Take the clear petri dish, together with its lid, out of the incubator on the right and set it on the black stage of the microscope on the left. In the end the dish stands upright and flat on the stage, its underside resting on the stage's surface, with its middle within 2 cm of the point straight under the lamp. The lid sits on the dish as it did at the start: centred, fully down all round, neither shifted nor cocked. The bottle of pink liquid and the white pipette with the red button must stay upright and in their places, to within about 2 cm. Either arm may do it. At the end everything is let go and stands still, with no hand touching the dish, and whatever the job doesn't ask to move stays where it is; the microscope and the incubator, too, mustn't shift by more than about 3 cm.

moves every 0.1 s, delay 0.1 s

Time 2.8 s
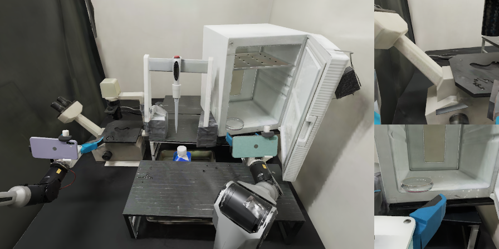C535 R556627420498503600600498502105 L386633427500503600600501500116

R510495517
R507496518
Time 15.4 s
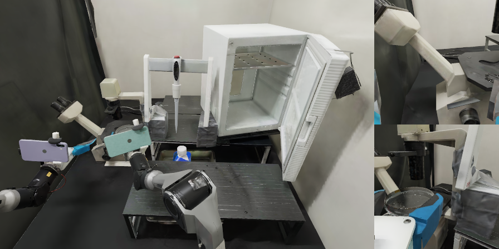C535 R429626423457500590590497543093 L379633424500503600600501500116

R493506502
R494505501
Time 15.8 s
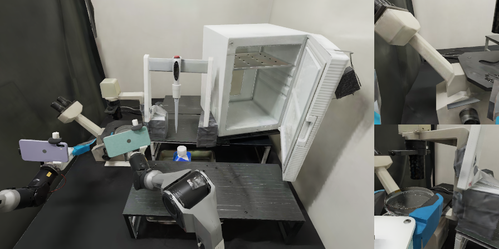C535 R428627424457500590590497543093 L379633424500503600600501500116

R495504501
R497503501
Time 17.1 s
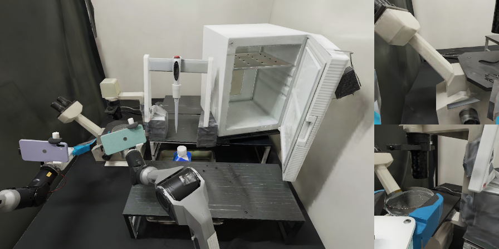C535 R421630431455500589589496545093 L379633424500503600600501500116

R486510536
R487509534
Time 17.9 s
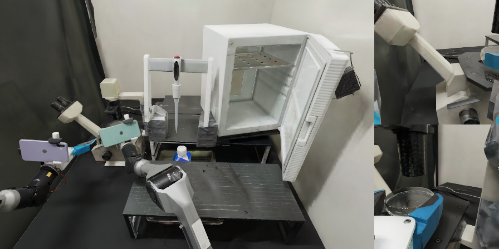C535 R412637447454501589589497546092 L379633424500503600600501500116

R503504508
R504505507
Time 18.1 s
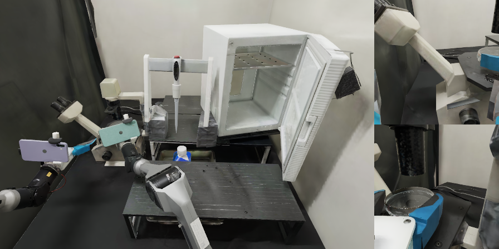C535 R411638449454501589589497546092 L379633424500503600600501500116

R504505507
R503505507
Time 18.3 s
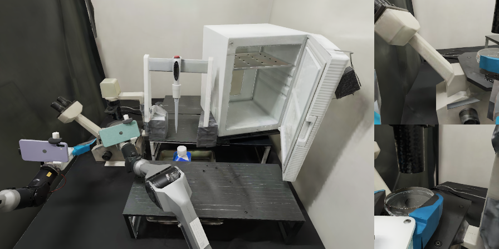C535 R411639449454502589589497546092 L379633424500503600600501500116

R504502505
R505502504
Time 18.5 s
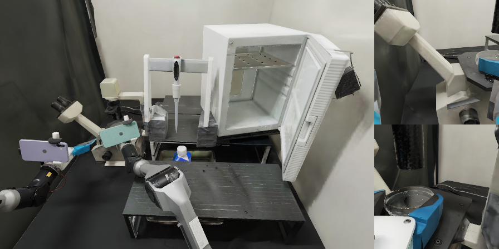C535 R410640450454502589589497546093 L379633424500503600600501500116

R505504503
R505504503
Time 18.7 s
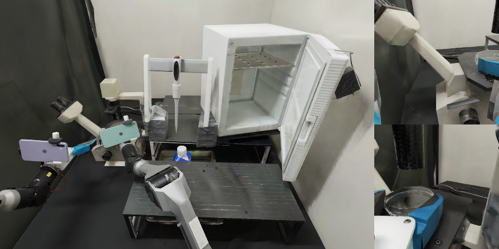C535 R410640450454502589589496546092 L379633424500503600600501500116

R506503503
R506504503
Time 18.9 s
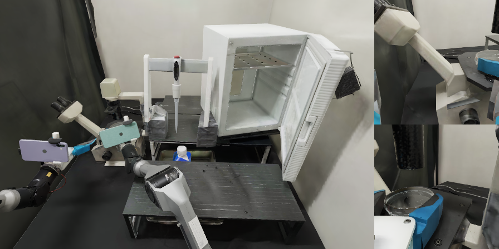C535 R410640450454501589589497546092 L379633424500503600600501500116

R506504503
R505504503
R505503503
R505503503
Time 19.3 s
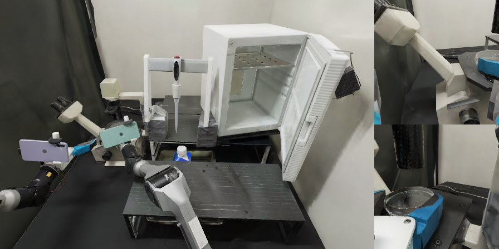C535 R410640450454501589589497546092 L379633424500503600600501500116

R505503502
R504503501
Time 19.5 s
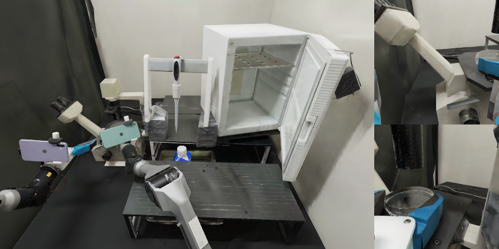C535 R411640451455501589589497545092 L379633424500503600600501500116

R502503500
R501503500
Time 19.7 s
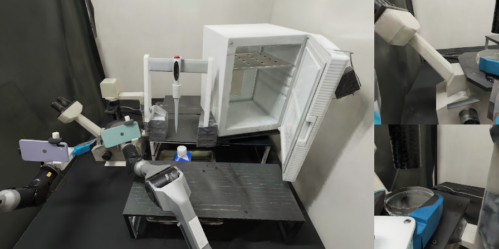C535 R411640451455500589589497545092 L379633424500503600600501500116

R500503500
R500503500
R500503500
R500502500
R500502500
R500502500
R500502500
R500502500
R500502500
R500502500499500500514
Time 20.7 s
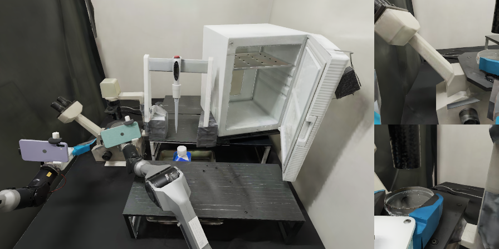C535 R412640451455500589589497545092 L379633424500503600600501500116

R500502500499500500513
R499501499499500500507
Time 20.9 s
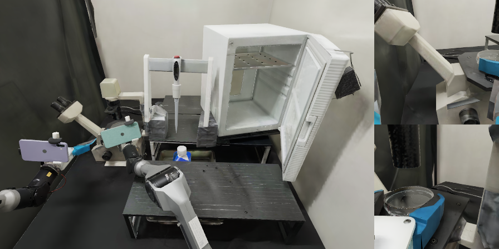C535 R412641451455501590589497545101 L379633424500503600600501500116

R497501498
R498500498
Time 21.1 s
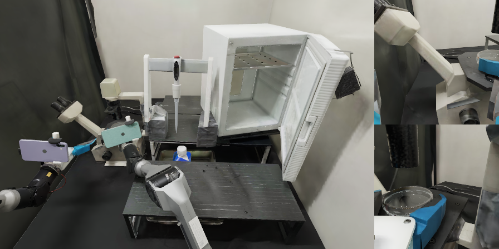C535 R412641451456501590590497544105 L379633424500503600600501500116

R497500498
R500497493
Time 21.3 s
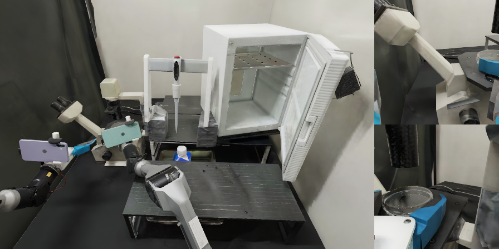C535 R412641451456501590590497544105 L379633424500503600600501500116

R503494487
R508489477
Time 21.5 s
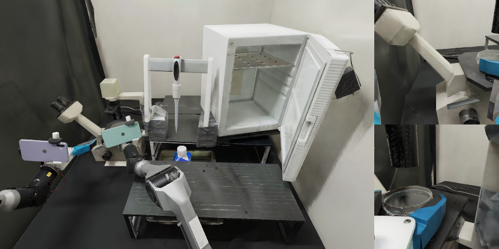C535 R413641451456501590590497544105 L379633424500503600600501500116

R512484470
R514481465
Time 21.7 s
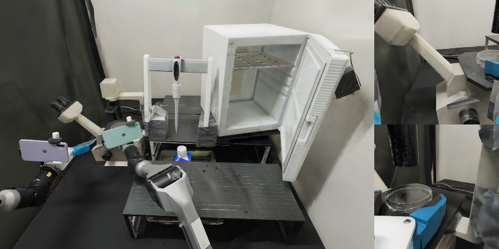C535 R415641447456504590590497544105 L379633424500503600600501500116

R513478466503500502500
R509477476504500503500
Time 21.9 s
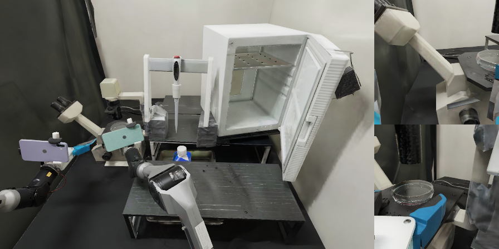C535 R417641441456506589589496545105 L379633424500503600600501500116

R508475480504501504500
R508473482505501504500
